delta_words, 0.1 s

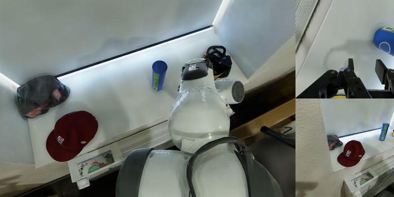R 178 799 370, -33 86 39, -69 -50 52, 39. Camera 914, 0 92 39, 100 0 0

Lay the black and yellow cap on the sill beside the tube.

R right 84 down 7 away 41 tipnear 1 cw 6 tipright 8 close 1
